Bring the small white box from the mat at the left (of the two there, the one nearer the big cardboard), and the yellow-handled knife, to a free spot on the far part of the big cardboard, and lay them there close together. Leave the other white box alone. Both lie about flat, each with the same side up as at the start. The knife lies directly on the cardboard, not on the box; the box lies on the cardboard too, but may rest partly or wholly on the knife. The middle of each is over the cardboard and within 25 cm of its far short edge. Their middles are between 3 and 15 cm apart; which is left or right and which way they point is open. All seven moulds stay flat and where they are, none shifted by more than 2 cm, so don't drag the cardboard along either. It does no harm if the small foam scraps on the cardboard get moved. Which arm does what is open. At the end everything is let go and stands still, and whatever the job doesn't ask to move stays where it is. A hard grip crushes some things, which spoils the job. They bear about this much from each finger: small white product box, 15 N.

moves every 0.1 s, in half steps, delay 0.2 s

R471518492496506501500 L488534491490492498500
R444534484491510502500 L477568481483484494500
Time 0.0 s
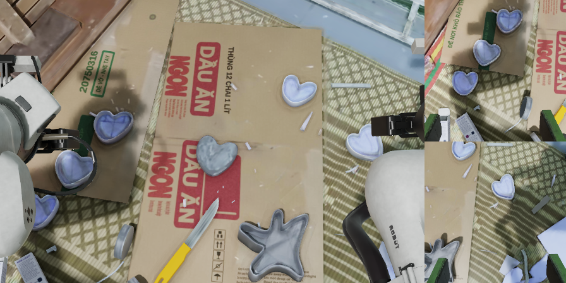C561 R576705369500588548600498504091e564661219 L433708362499589545600499503091e453661215

R411552477489514502500 L465604474473478492500
R401556473489518504500 L463612472471476492500
R396562472487518505500 L464616466469476491469
R397560474487518505500 L464614466471476492469
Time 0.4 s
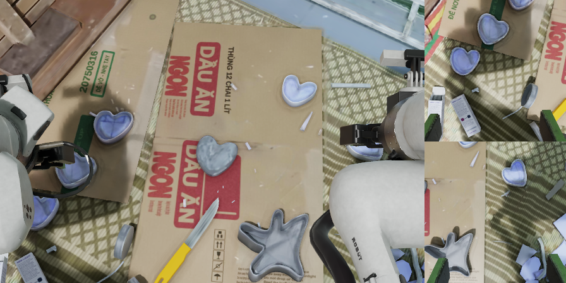C561 R566712366502590543600499497091e563662218 L429721358499594534599496514091e456658219

R399560476485518505500 L468614460471474492471
R397562476485518503500 L470616459471474492482
R397562474487518505460 L474614458471476492492
R399562476487518505460 L475614454471476492500
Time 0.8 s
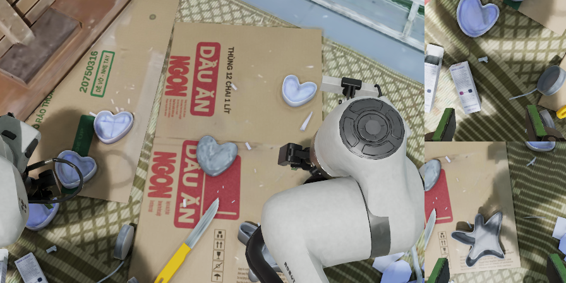C561 R543727359504595531598502482091e562659221 L421749348502600509593495536064e457646236

R401566477487518505460 L479604455473478492500
R400568479487520503468 L482594459477482495500
R402572479487518503478 L486566470488490498500
R405574478487518505487 L490548479
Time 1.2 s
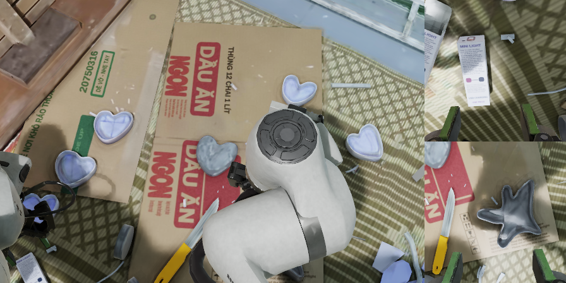C561 R522741353504598520595503468064e560651231 L417772338509599488585498552060e452637258

R408578480486518507500 L494520489
R412582481487518505500 L499508494
R416586482485518503500
R418590483485518505500
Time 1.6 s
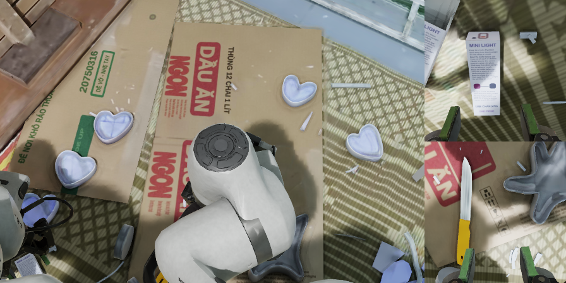C561 R503757348503599510589502455047e554642248 L416780334510598486584499555060e448635267

R431584489491514504500
R442580492496508501500
R459560491
R468544495
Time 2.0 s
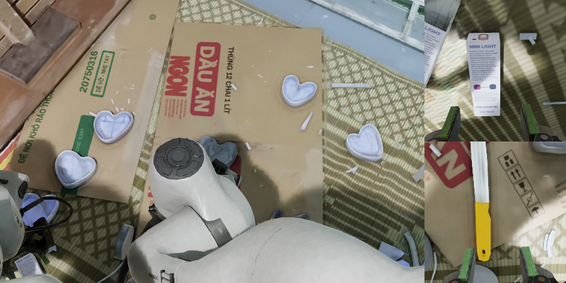C561 R488775344501600500584500445047e547637272 L416780334510598486584499555060e448635267

R487518503
R494506501
hold
hold
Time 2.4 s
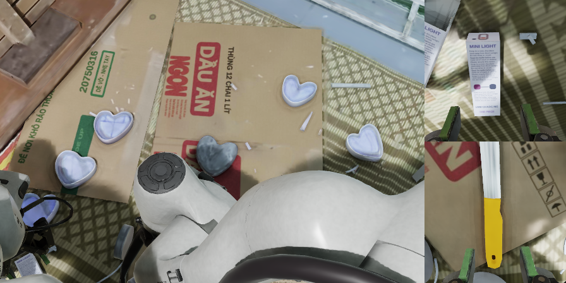C561 R483783343501600500583499444047e547637289 L416780334510598486584499555060e448635267

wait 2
R498524502500504500500 L497524495
R495550503500506500500 L493550492
R493566505499504504500 L494562491
R496560509499504504500 L497554493
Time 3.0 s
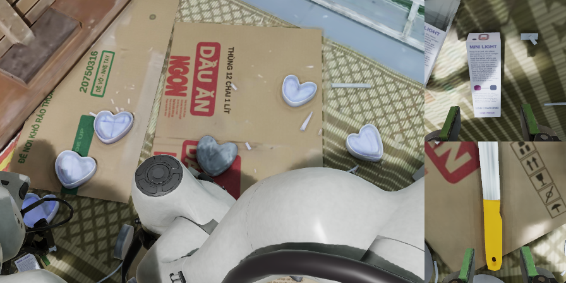C561 R483785343502600501582499443047e547638292 L416783334510598485584500555060e447635269

R497538505 L501534496
R492526498 L503528497
R498522502 L503520497
R499522504 L502516498
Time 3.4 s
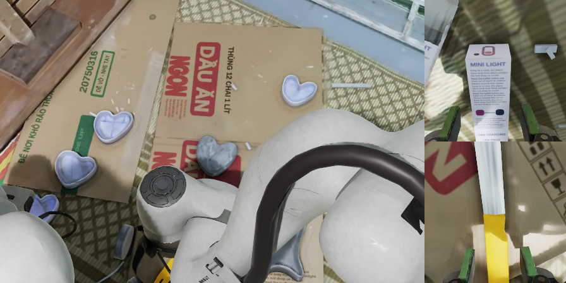C561 R482795343501600500581500441047e550643312 L415793332510598485584500555060e442635282

R498514500498500500460 L500510500502500500477
R498506500500500500460 L500506500502500500477
R498502502500500500460 L500502500502500500479
R498502500500500500467 L500500500502500498489
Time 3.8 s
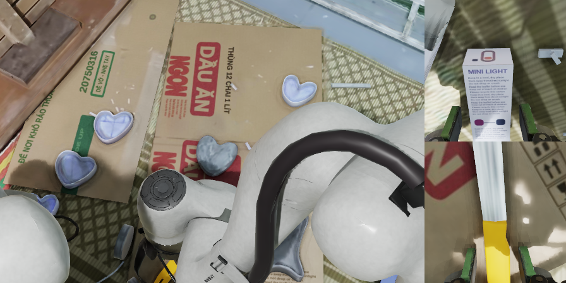C561 R482798344501600500581500441039e549645315 L415796332510598485584500554053e440636285

R498484500500500500476 L500484502
R500468500500500500478 L497470503
R502434500500500500478 L497444505
R505416497500500500478 L492432507
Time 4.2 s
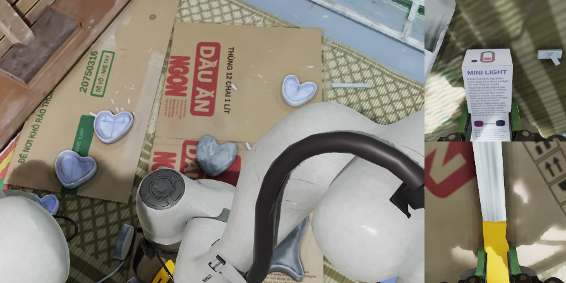C561 R482797344500600500581500441023e549644312 L415794332510599486584499554037e441635283

R505444495 L495454503
R503482495 L498486500
R498506498 L501508496
R501506504 L500504500
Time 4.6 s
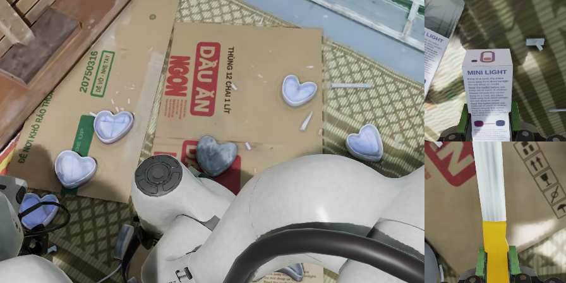C561 R482784344501600501581500441023e548637294 L414784334511599486584499554037e446635271

hold
hold
hold
hold
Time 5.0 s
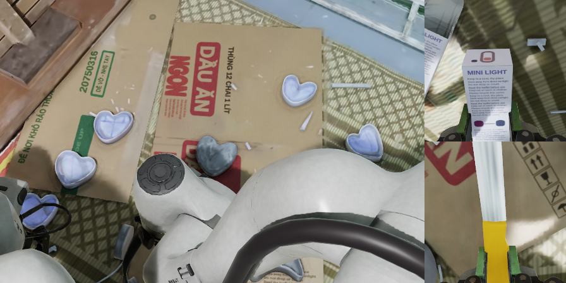C561 R482785344500600500581500441023e548638295 L414785333510598486584499554037e445635272

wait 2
R511482527 L511488517
R520464551 L522476531
R536454589500492498490 L532468544
R543460605498486500490 L532470542
R552482621496484501490 L530474541
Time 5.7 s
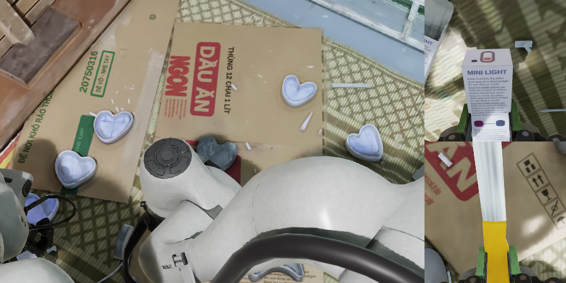C561 R485780351501600501581500441023e548637292 L417782337510599486584499554037e447635270

R551496623496482501490 L532474544498502500500
R546504620498484500490 L534476544
R548502623500484498490 L533478546
R548502623500484498490 L531484545500502498500
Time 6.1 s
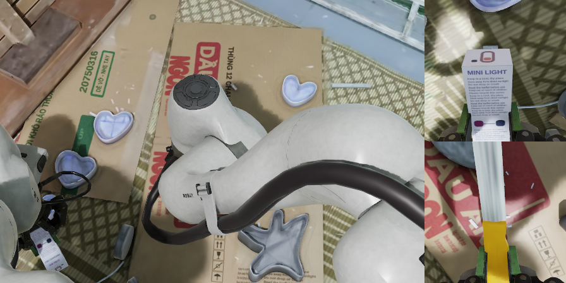C561 R496776376500600500587500451023e555639304 L423776346509599486584500554037e448635270

R548504623498484500490 L531484545
R549504623498482500490 L533486546500502500500
R549504623498482500490 L535486546
R546510620498484498490 L535490548498502500500
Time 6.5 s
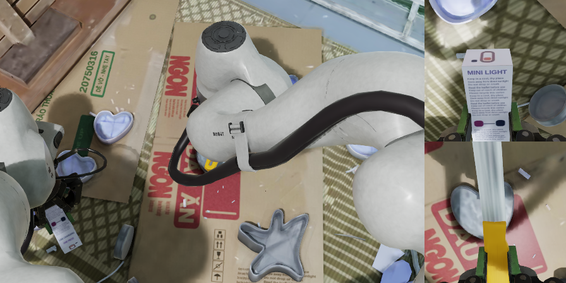C561 R506776402500600501593500462023e563646320 L430772355509599486585499552037e448635273

R548514621498484498490 L535490548
R541546605500488500490 L535492548498502498500
R537574588500490500490 L535494548
R521586547 L535496548500502500500
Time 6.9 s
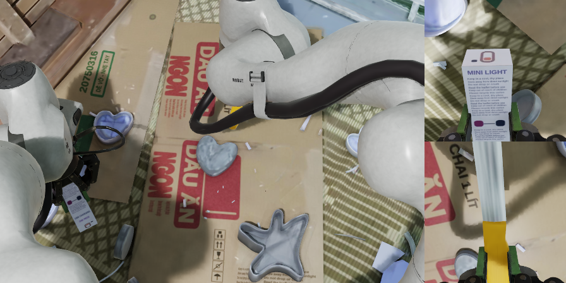C561 R516778426500600500596500473023e568657334 L437769364509599486586500551037e448635279

R507570526 L535496548
R503544507 L537496549498502500500
R503536503 L533498548498502498500
R505530503 L532500550
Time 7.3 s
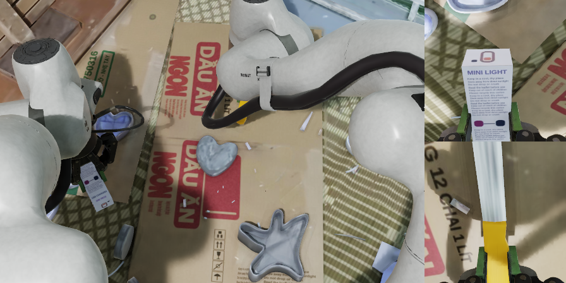C561 R519793435500600500597500477023e569668344 L444768374508599486587500549037e448635286

R505522503 L537502549500502500500
R503514505500502498524 L537500549
R503510503500502498524 L535502548498504500500
R503498503500500500524 L532504550
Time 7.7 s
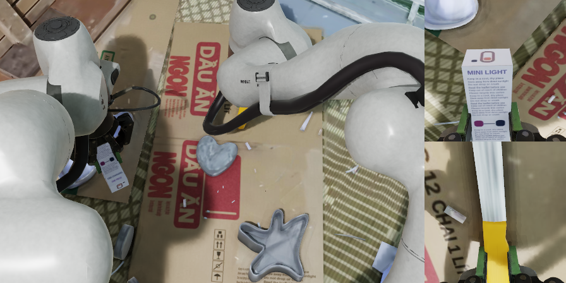C561 R519798435500600500597500476023e568670346 L451767384508599486588499548037e448637294

R503486503500500500522 L536504553
R506466499498500500513 L541504558500502500500
R505454495 L540504560
R517424489 L544508564500504500500
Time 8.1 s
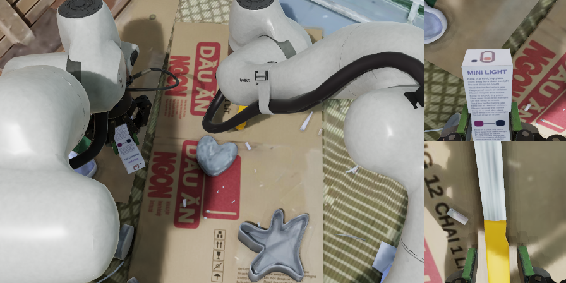C561 R519795436500600501597500476044e568669345 L459768394509599485589499546037e449639303

R528404482 L547510569
R566402461 L554512575498504500500
R592416444 L555510579
R615448430 L561512589498504502500
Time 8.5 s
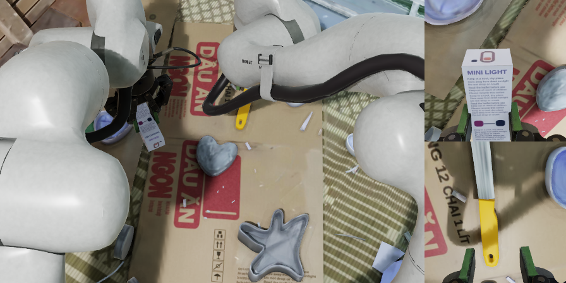C561 R521781435500600501597500476046e568661339 L467769405508599486590499545037e450643312

R618464427 L564514593500504502500
R616474425 L571520601500504500500
R618474427 L572526605498506500500
R615472428 L570546603
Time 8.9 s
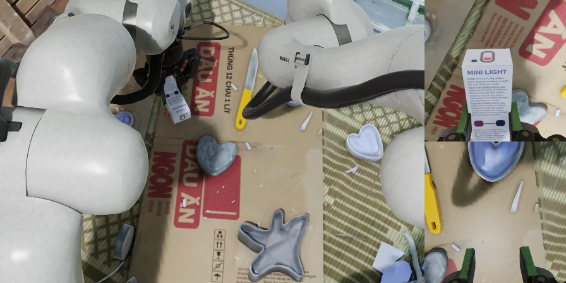C561 R543767422501600500597499476046e571646320 L480771423508599485591499542037e454653327

R613472428 L569562599
R592478442 L547576569
R571484456 L524574542
R529496480 L505554515
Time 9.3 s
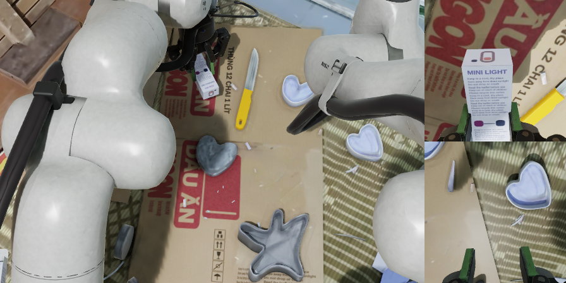C561 R570760406501600500597499476046e566638302 L496782444508598484592499539037e460675345

R509500494 L503540507
L502526502
L502524502
L502516502
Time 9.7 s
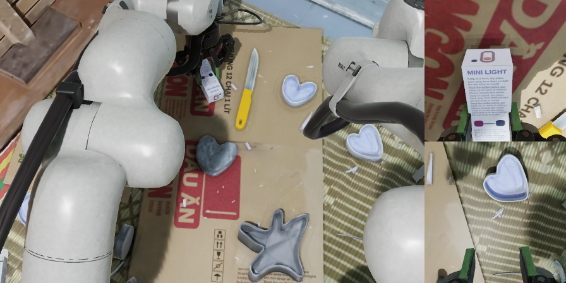C561 R576758402500600500597500476046e563637297 L497792448508598484592499540037e462685350

L502508502
hold
hold
L500504500
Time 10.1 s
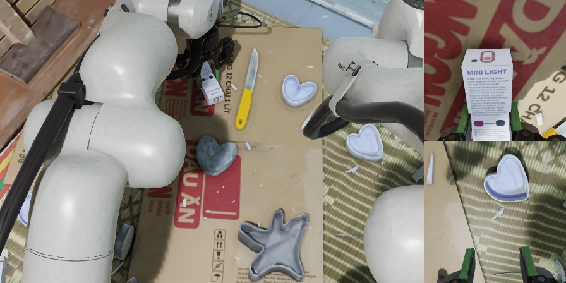C561 R576758402500600500597500476046e563637297 L497794448508598484592499540037e463686350

hold
hold
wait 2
L500502500500500500520
L500502500500500500520
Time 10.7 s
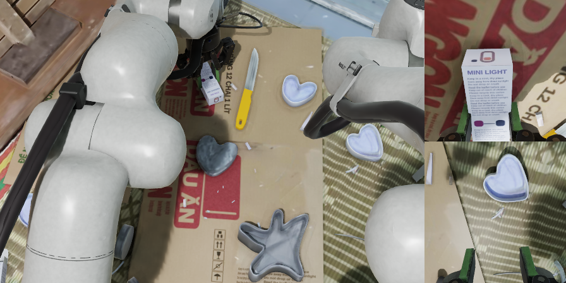C561 R576758402500600500597500476046e564637297 L497794448507598484592500539037e463687350

L500494500500500500518
L500486500500500500508
L500472498
L499464496
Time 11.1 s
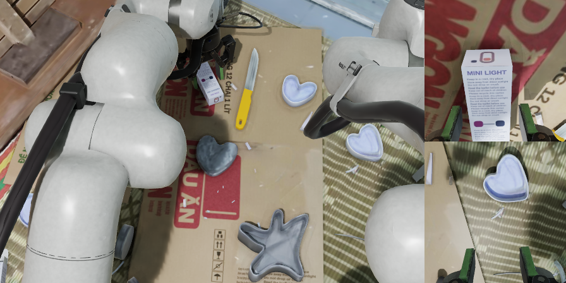C561 R576758402500600500597500476046e564637297 L498794448507598484592499539057e463686350

L499446496502500500500
L499434494505500503500
L497410485509500504500
L496398479513500507500
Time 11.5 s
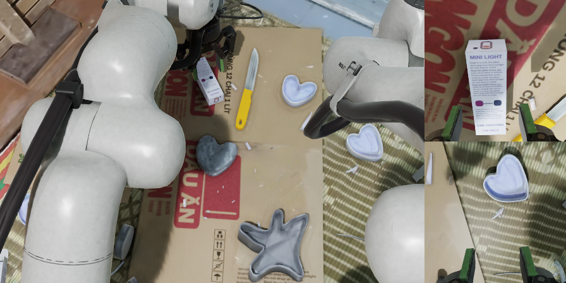C561 R576758402500600500597500476046e564637297 L498785449507599486592499539057e463681348

L492396470515500507500
L491404463515500507500
L492430461511500506500
L491448463509500506500
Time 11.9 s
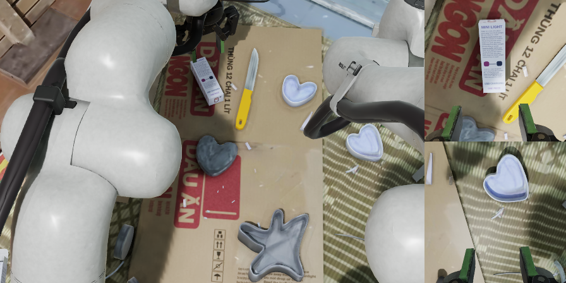C561 R576758402500600500597500476046e564637297 L497766446504600494592499539057e462667339

L496480481
L497496493
L498506500
hold
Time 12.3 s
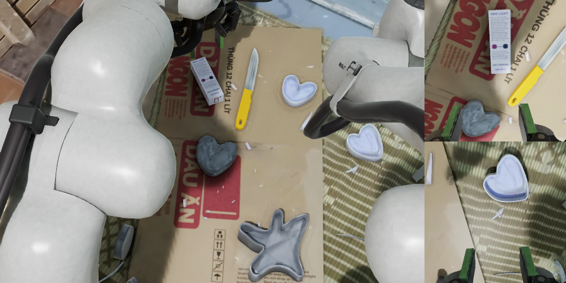C561 R576758402500600500597500476046e564637297 L496754440500600501592499539057e462656329

hold
hold
hold
hold
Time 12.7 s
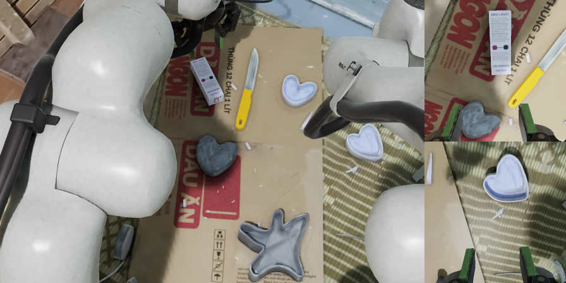C561 R576758402500600500597500476046e564637297 L496754440500600501592500539057e462656329

hold
hold
hold
hold
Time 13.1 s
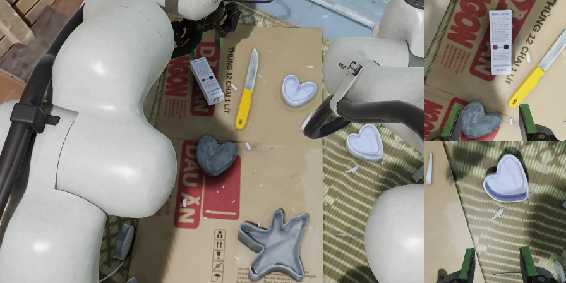C561 R576758402500600500597500476046e564637297 L496754440500600500592500539057e462656329

hold
hold
hold
hold
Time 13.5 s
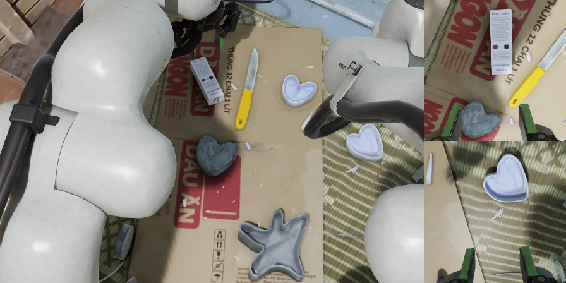C561 R576758402500600500597500476046e564637297 L496754440500600500592500539057e462656329

hold
hold
hold
hold
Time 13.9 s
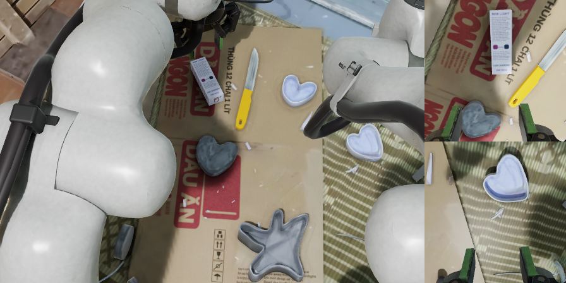C561 R576758402500600500597500476046e564637297 L496754440500600500592500539057e462656329

done
